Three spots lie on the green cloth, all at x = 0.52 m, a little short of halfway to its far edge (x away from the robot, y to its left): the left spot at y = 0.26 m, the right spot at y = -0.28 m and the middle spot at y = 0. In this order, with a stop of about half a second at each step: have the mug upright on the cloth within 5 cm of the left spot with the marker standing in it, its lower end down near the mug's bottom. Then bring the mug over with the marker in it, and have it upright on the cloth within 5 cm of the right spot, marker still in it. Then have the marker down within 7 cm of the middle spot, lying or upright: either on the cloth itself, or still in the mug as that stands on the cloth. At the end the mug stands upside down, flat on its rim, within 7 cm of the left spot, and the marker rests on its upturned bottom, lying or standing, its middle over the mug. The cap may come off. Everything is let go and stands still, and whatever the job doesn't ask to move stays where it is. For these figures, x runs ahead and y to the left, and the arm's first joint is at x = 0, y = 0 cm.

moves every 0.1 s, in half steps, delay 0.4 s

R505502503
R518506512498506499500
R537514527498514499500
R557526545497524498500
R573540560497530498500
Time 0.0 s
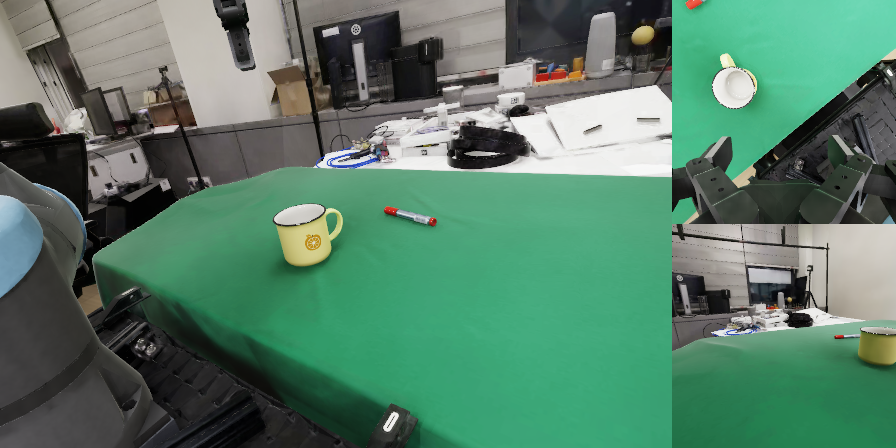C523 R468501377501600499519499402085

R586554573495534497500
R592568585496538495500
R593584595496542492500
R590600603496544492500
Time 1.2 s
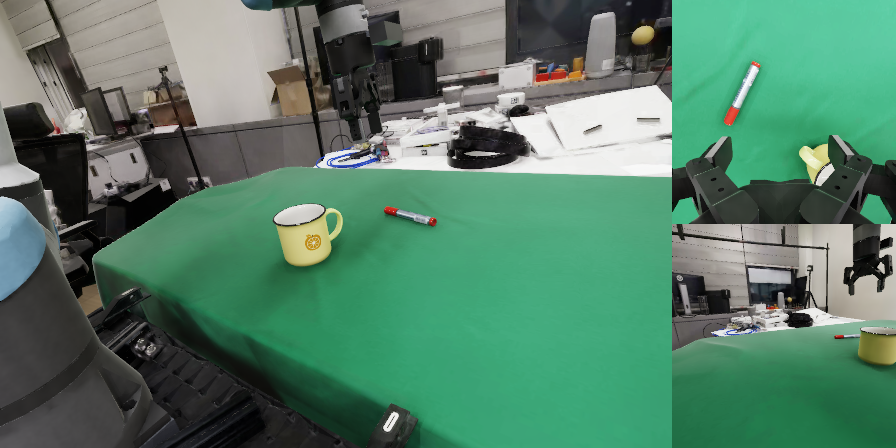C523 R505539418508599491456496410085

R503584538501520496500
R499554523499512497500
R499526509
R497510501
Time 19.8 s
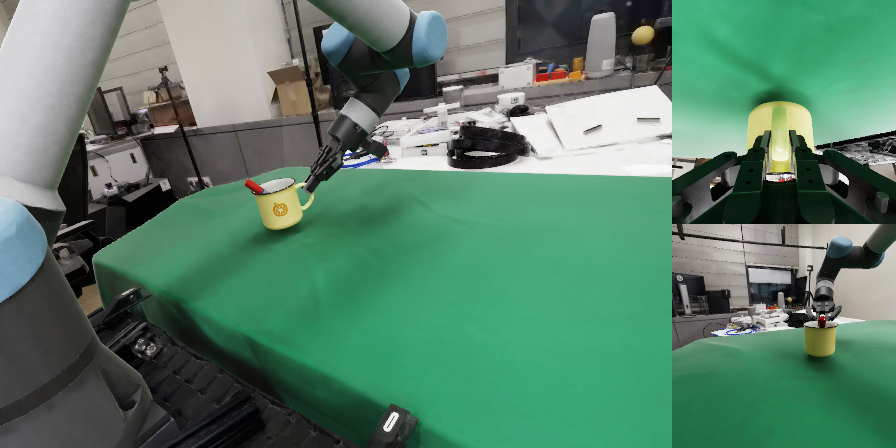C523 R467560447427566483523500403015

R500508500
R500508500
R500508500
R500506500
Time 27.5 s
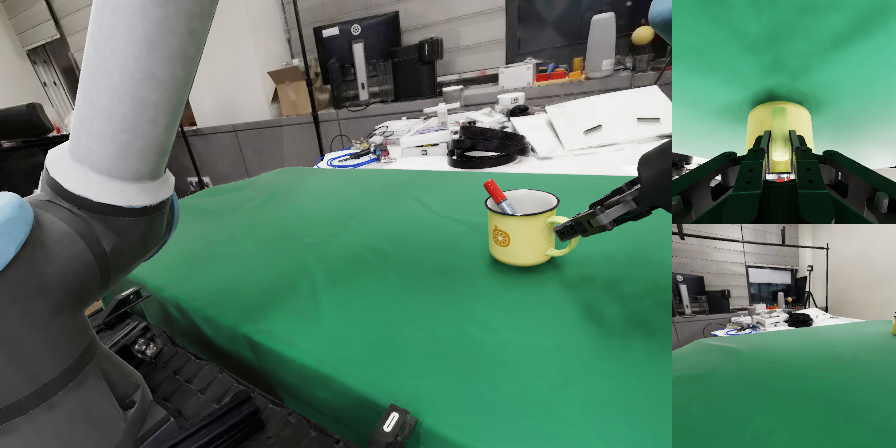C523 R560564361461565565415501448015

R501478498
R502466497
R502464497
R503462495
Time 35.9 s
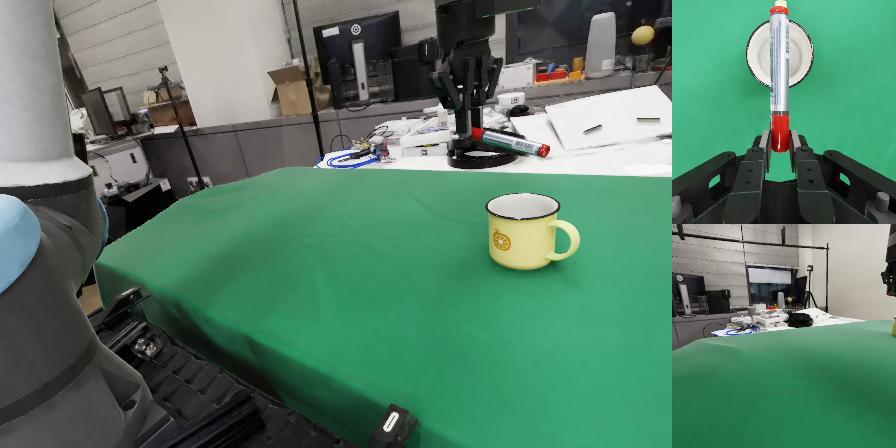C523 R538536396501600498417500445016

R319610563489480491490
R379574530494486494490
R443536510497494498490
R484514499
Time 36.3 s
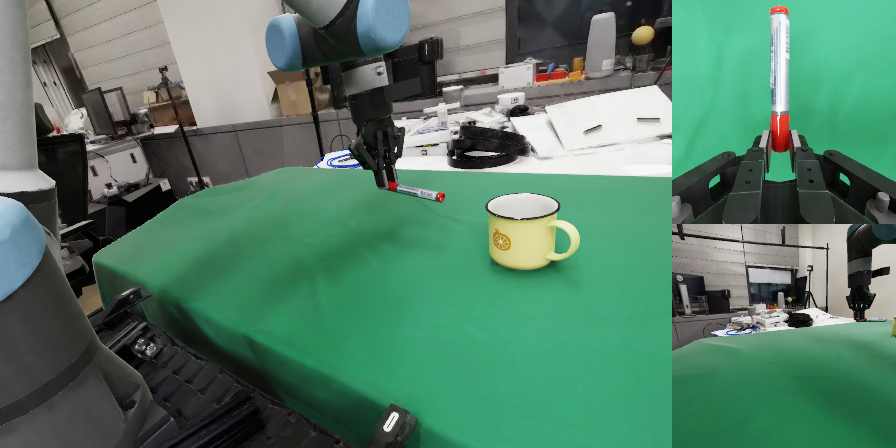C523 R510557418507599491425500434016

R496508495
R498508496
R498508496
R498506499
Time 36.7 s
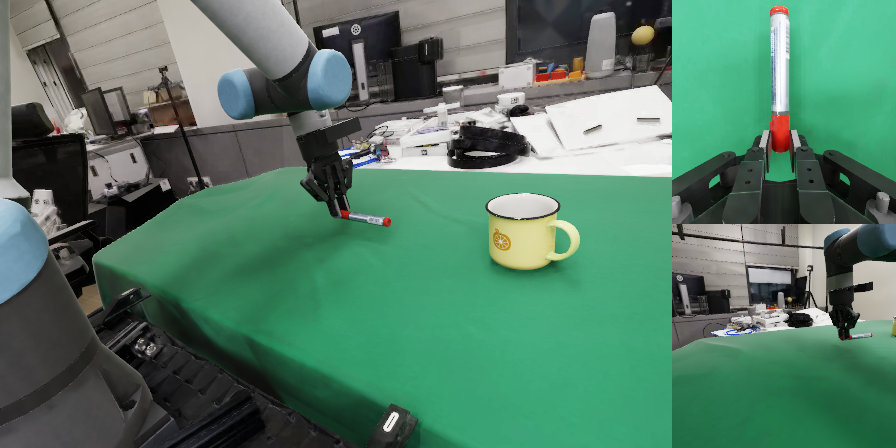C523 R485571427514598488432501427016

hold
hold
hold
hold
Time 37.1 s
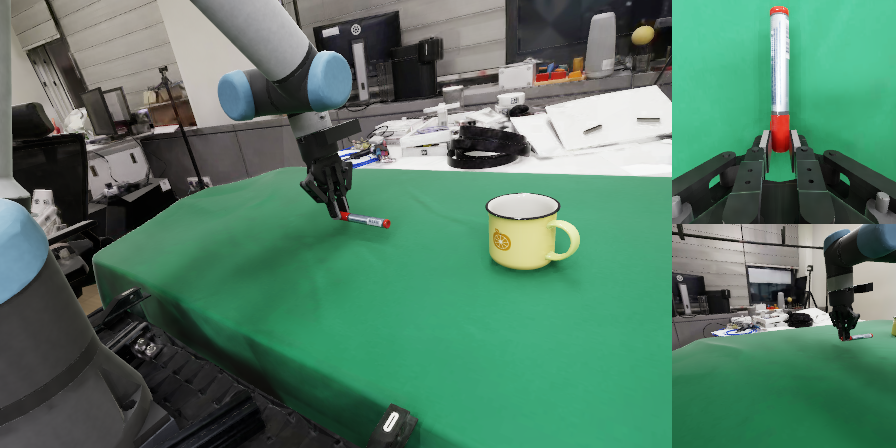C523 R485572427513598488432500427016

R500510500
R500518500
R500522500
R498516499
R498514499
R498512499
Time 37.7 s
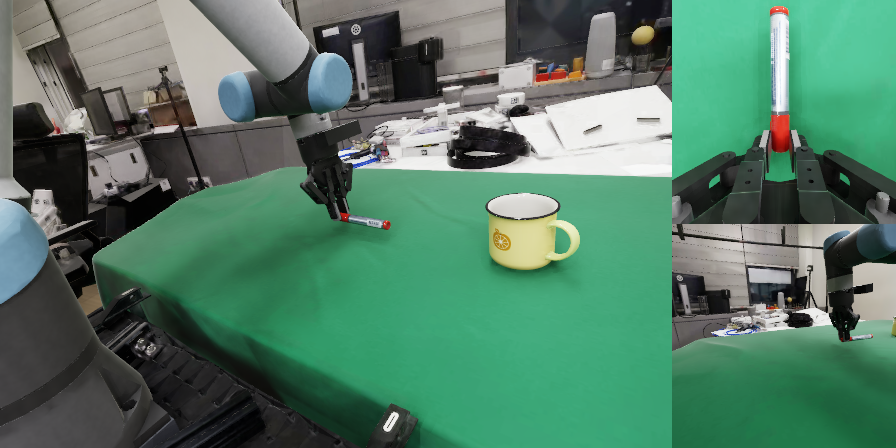C523 R485573427513598488432500427016

R500510500
R500508500
R500504500
hold
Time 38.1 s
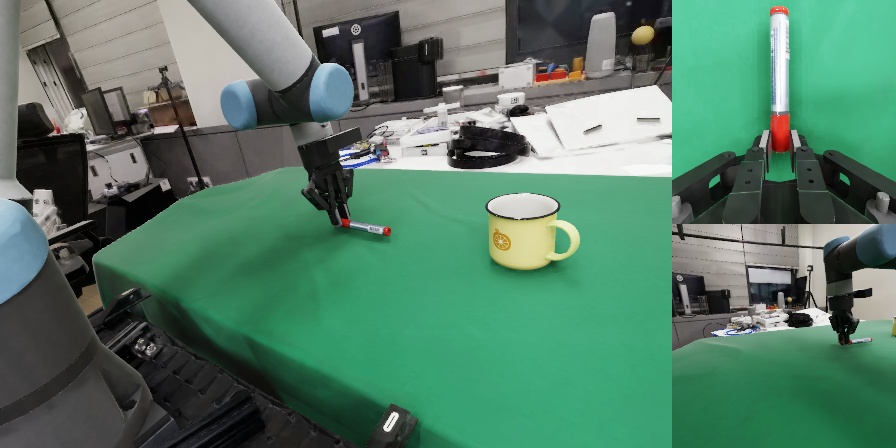C523 R485575427513598488432500427016

R500500500500500500532
R500500500500500500532
R500500500500500500532
R500500500500500500523
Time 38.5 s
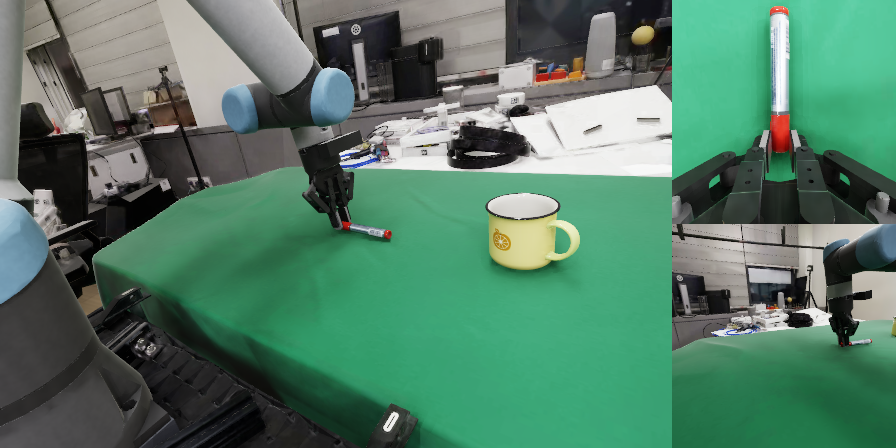C523 R485577427513598487432500427016

R500488500500500500512
R500476500
R500464500
R502462501
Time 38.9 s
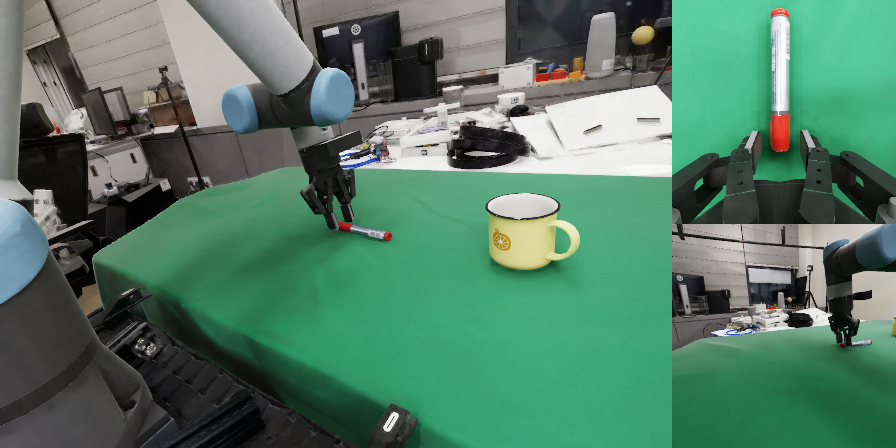C523 R485577427513598487432500427042

R503470502
R502482504
R502490504
R502492504
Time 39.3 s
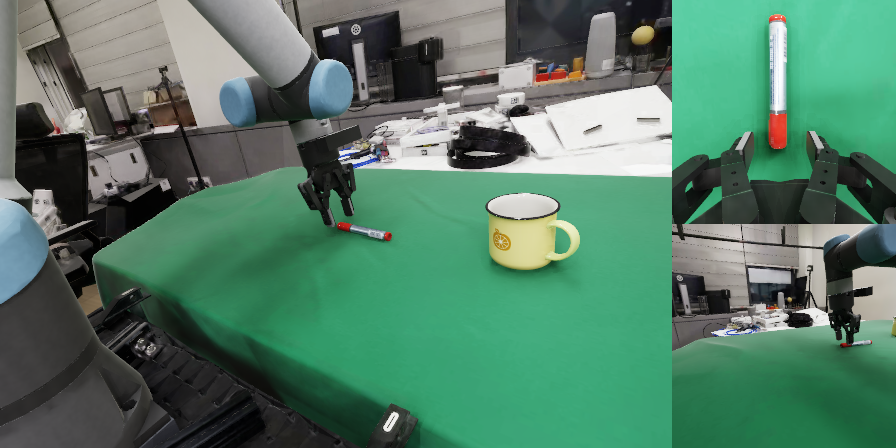C523 R484574426513598487432499427048

R503492502
R503492502
R503494502
R502496501
hold
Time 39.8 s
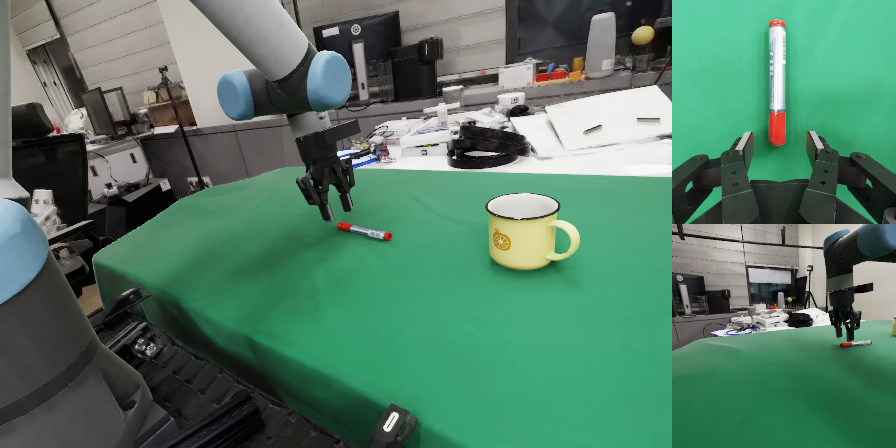C523 R484572426513598487432499427048

hold
hold
hold
R509500497501500503500
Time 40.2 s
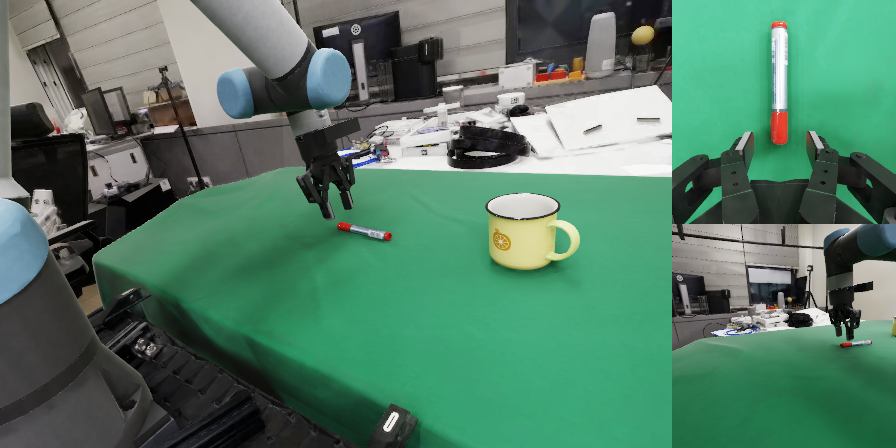C523 R485571426513598487432500427048

R532496480501502513500
R564490461502504526500
R596480439509506537500
R618468420517508543500
R630452401528512548500
R636436389537516546500
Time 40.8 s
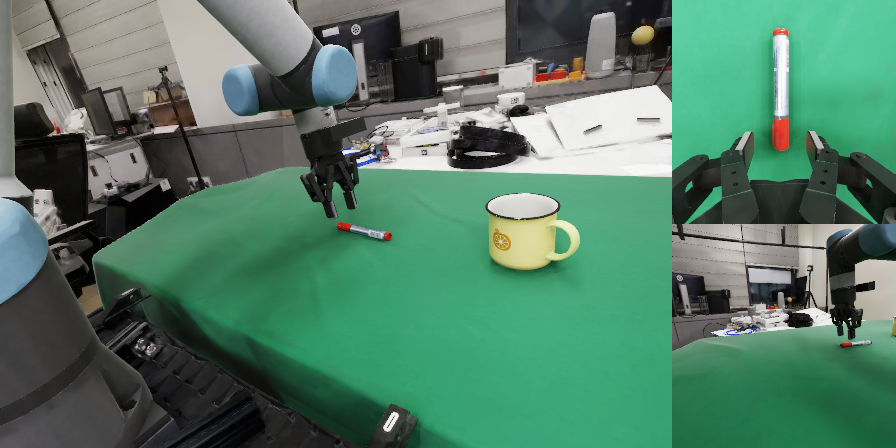C523 R486571425511599488432499427048

R635424379546518540500
R629416374549520530500
R618414376551522521500
R600418389546522511500
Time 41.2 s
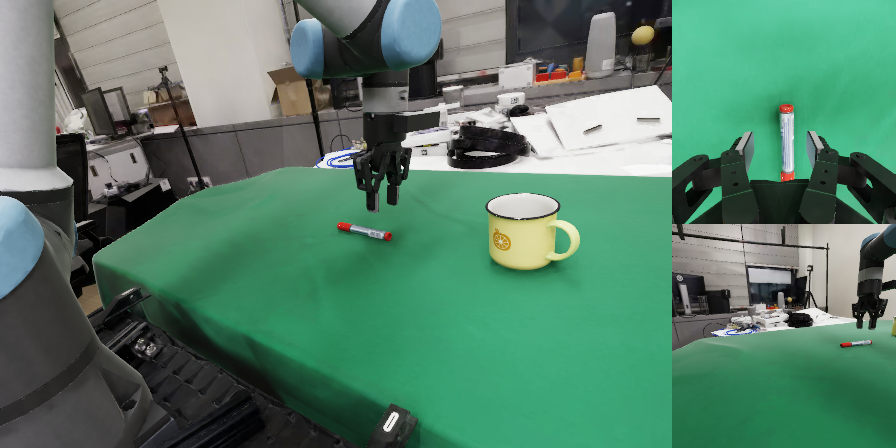C523 R509564409481598500430486430048

R577432409537518505500
R547456440523512501500
R523480472512506501500
R506496494
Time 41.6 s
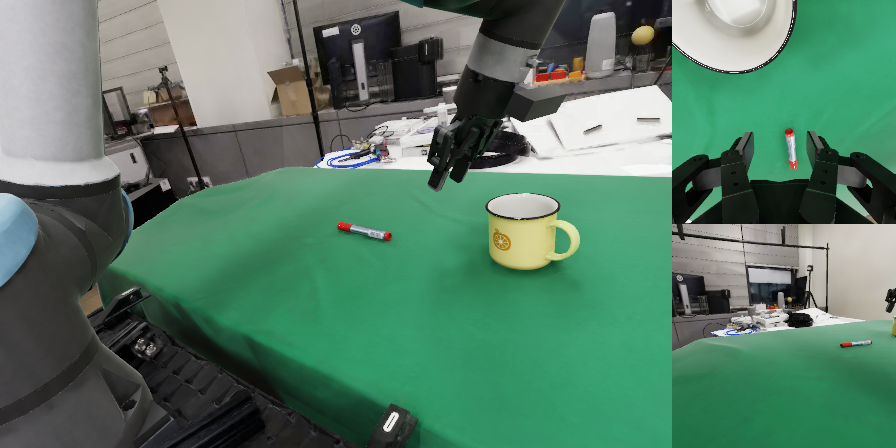C523 R531549387465588532423493437048

hold
hold
hold
R514506490504500505500
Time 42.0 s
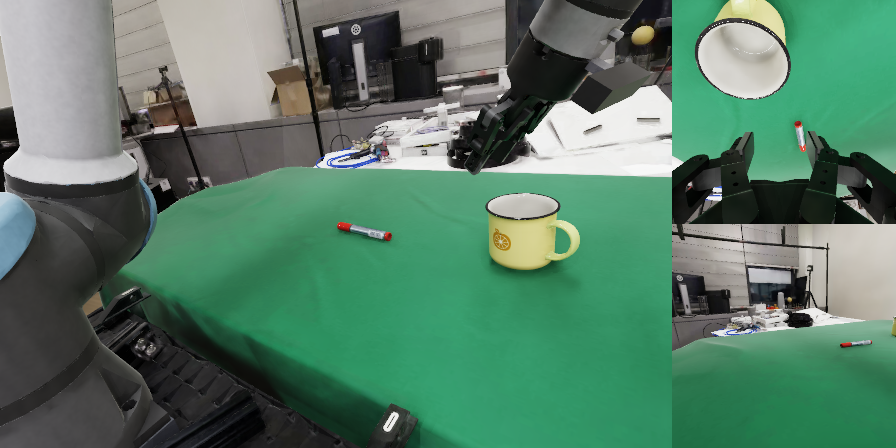C523 R539542377467582546419500442048

R551522462514502514500
R597544425528506523500
R622562396540512526500
R615566391541514525500
R580552416531512515500
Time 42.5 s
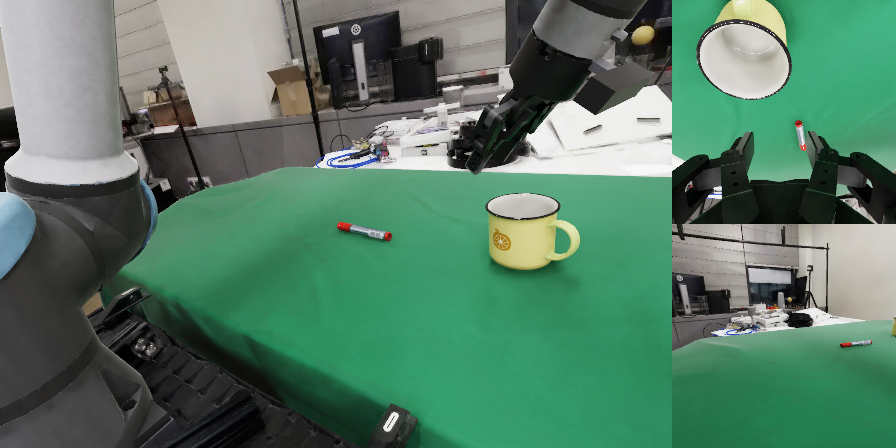C523 R541542376465581548419500442048

R538528458514506507500
R508512488
R500506500
R500506500
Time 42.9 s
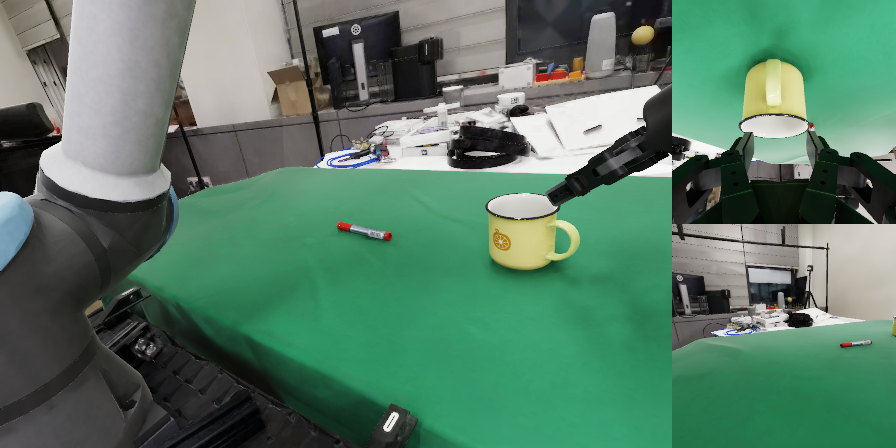C523 R560551359459562566415500447048

R500506500
R500506500
R500504500
hold
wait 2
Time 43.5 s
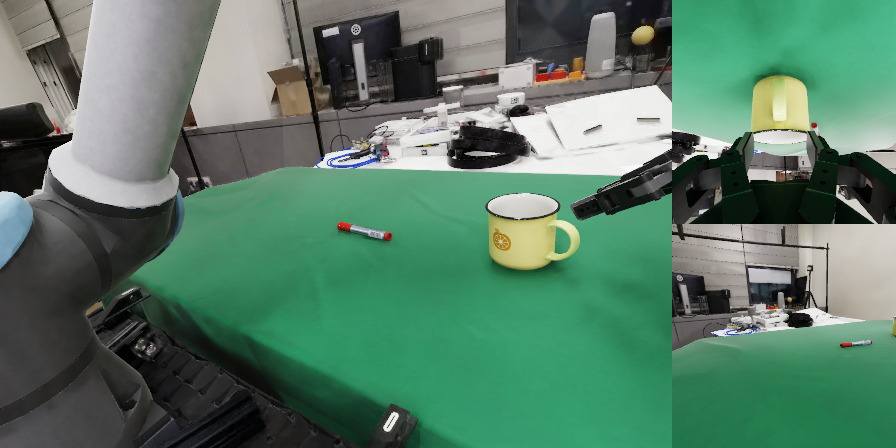C523 R563554356459559569414500449048

R499512502505500503500
R499524504508500506500
R498532506512500508500
R499526504508498506500
R497524508512498508500
R496524509515500510500
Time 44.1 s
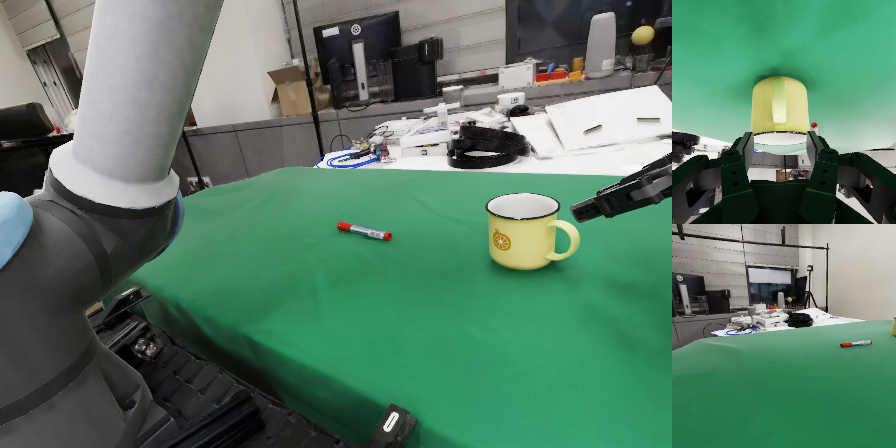C523 R563555356458557570414500449048

R494528513521500512500
R496518507514500507500
R494518508513500506500
R492520512512500508500
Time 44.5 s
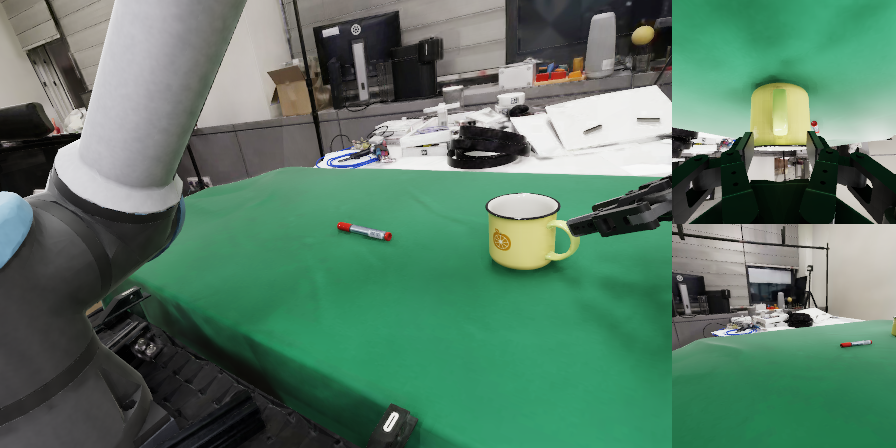C523 R563560357455550574415500448048

R490526515517500511500
R492520512510500507500
R493516510
R496508507500500500492
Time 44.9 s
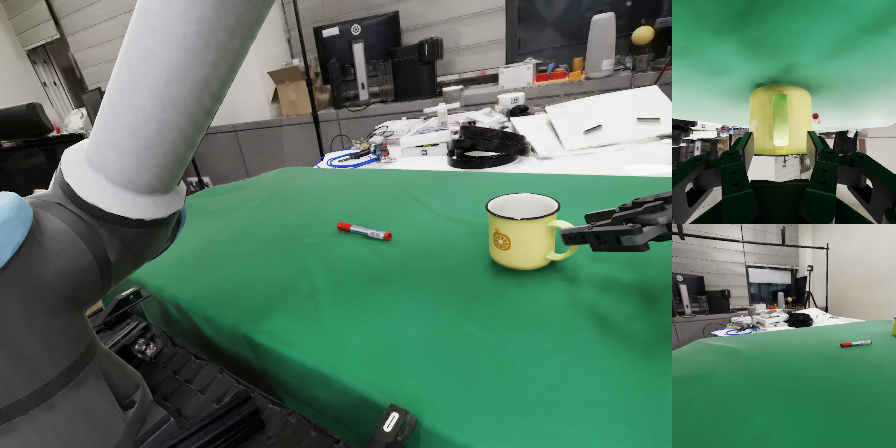C523 R562564359453540578415500448048

R498502503500500500492
R499500502500500500487
R499500502500500500494
R499498502500500500490
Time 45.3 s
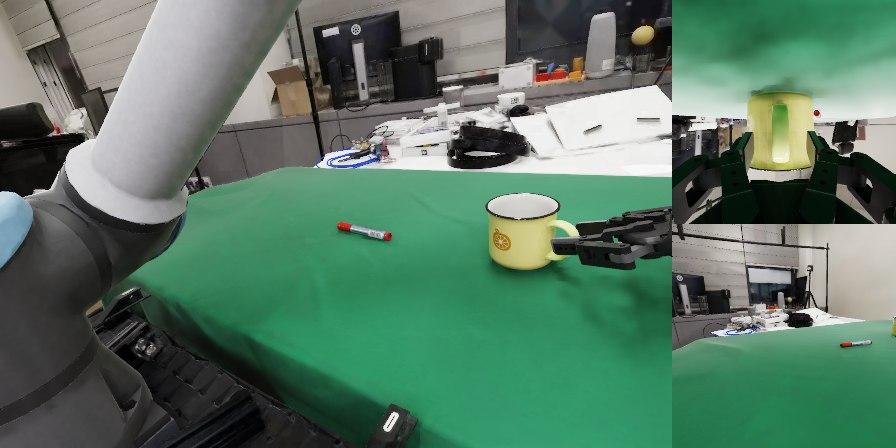C523 R561567361451534580414500448048

R499498502500500500495
R499496502500500500466
R499492502500500500470
R499488502500500500470
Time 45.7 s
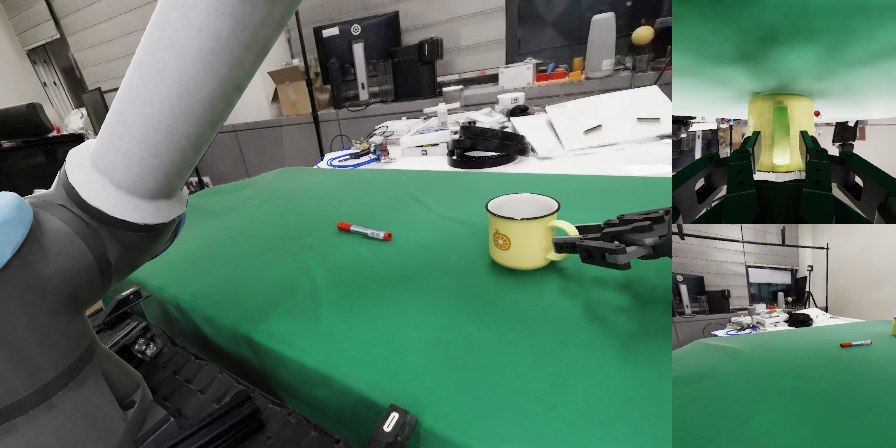C523 R560567361451534581414500448035

R500486500500500500484
R500476500503500502485
R500466500507500504485
R502458501509500504490
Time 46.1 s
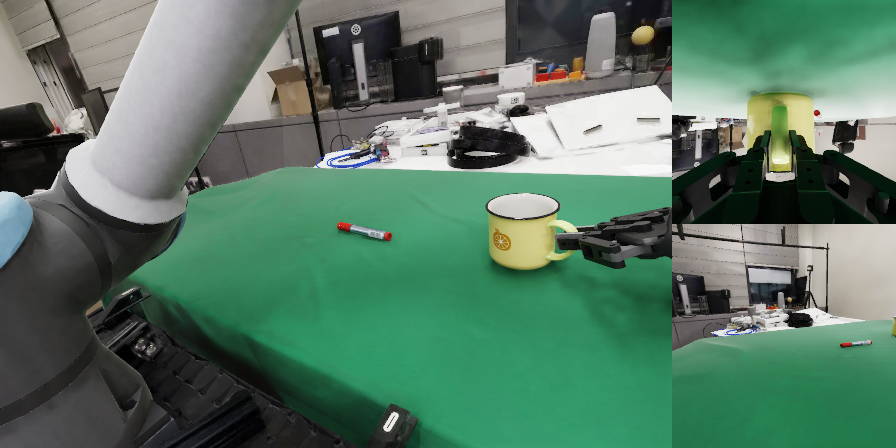C523 R560567361451534581414500448015

R503468499508500503490
R503470499508500503490
R502468497508500506490
R502464497510500507490
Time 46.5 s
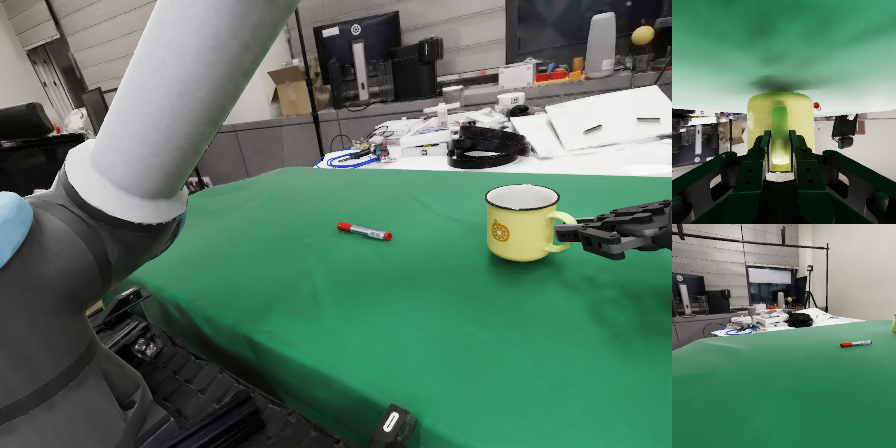C523 R560564361451530581414499448015

R502472497508500506490
R504472498508500503490
R503470499509500504490
R502466497511502505490
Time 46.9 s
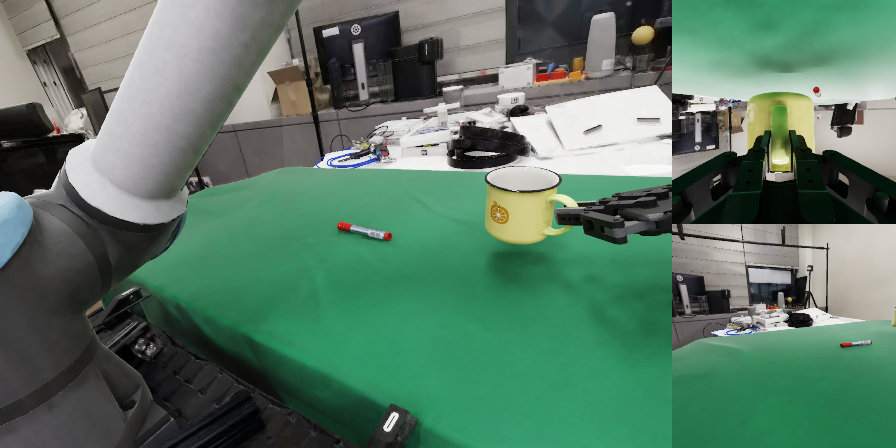C523 R560558362449525583415500448015

R501474498508502506490
R502486497526494464490
R504496498547486425490
R501500498564480396490
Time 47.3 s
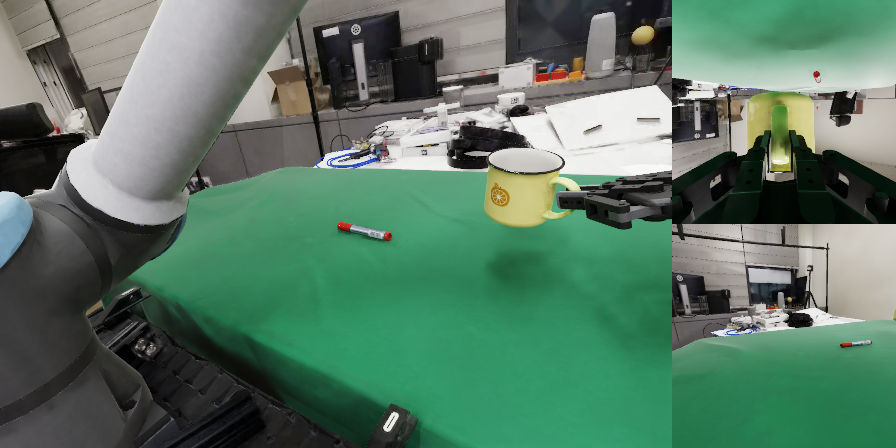C523 R560552362449519584415500448015

R501500498564480396490
R501500498562480395490
R501500498562482395490
R501500498562482395490
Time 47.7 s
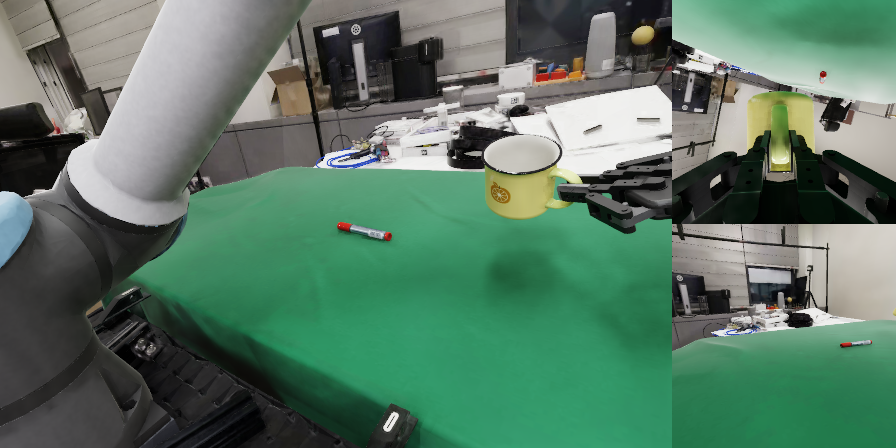C523 R560550361449515584422533447015

R500498500564480396490
R501496498562480395490
R501496498562480395490
R500498500564480396490
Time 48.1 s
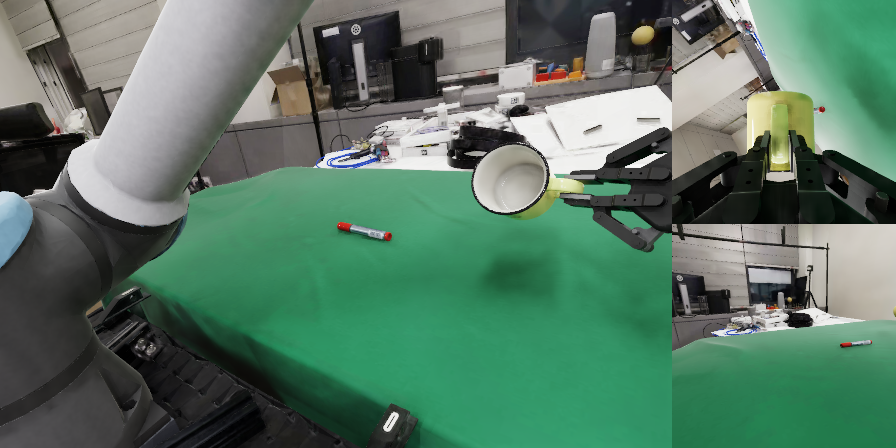C523 R560550361449516584463585462015

R500496500564480396490
R500496500564480396490
R500498500562482395490
R501496498562482395490
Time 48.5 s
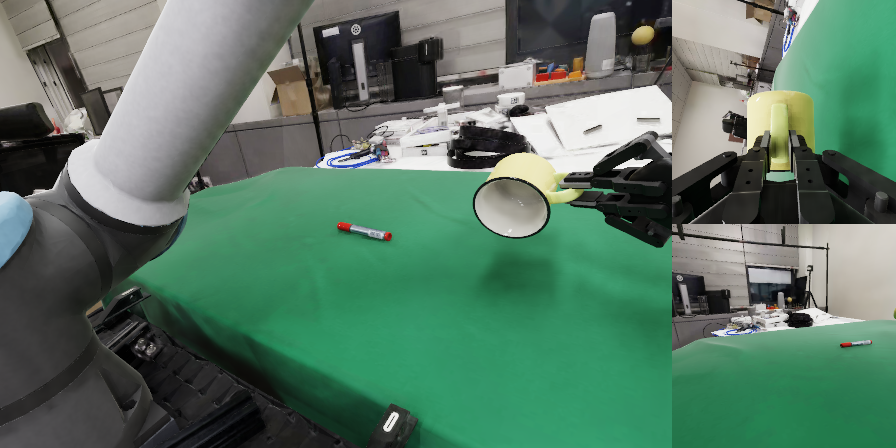C523 R560551361449516584536593505015

R501496498562482395490
R501494498540488433490
R501494498517494471490
R501494498
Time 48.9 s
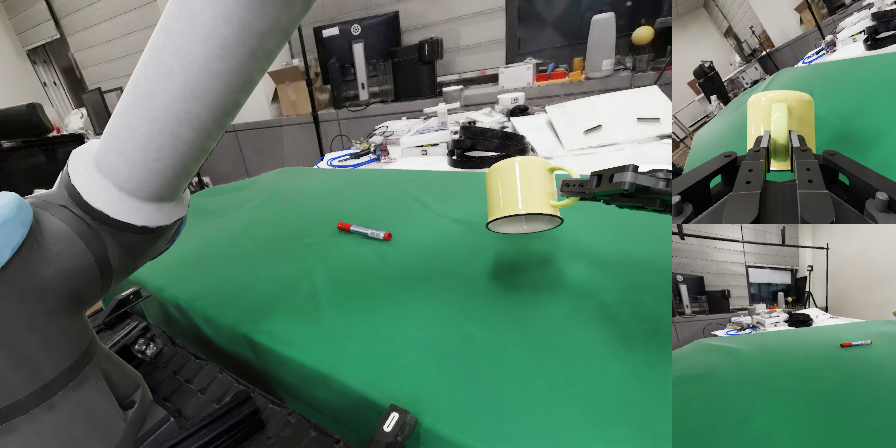C523 R561551362449515584580543541015

R499494497
R500496500
R500496500
R501496498
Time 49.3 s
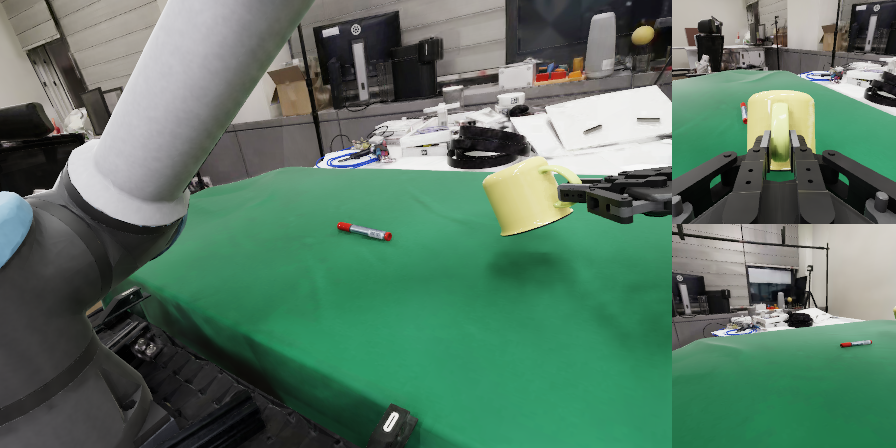C523 R561551362449516584586500552015

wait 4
R496498514500498500490
R478500555500490500490
R451504614500478500490
R415508672500466500490
R380510711500458500490
R340510735500450500490
R304510742500444500490
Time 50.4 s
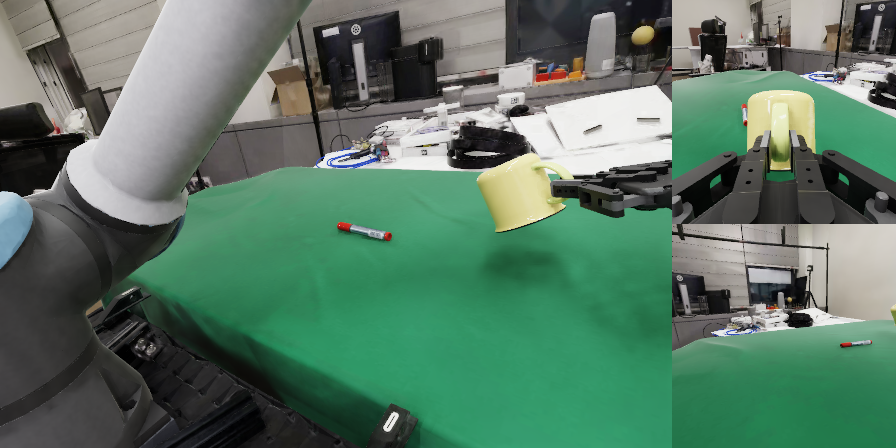C523 R558550367446516582583500555015

R362508654500464500490
R345508644500464500490
R310510646500458500490
R329508629500462500490
